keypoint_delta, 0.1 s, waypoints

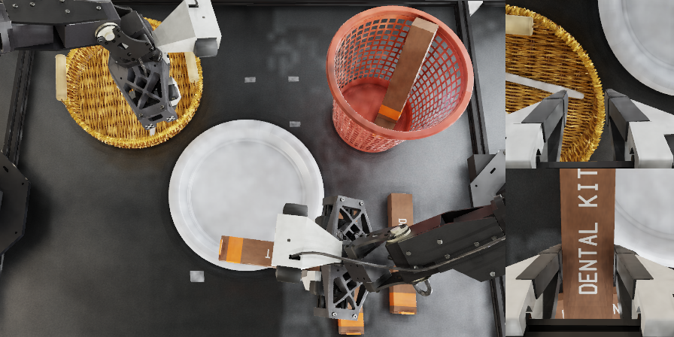R 82 698 70, -39 92 7, 12 -3 99, 34. L -124 666 307, 18 98 1, 29 -5 -95, 27. Camera 803, 1 96 28, 100 -1 0

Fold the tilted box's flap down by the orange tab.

R549480546501499537493501469 L535475454516495489535495502
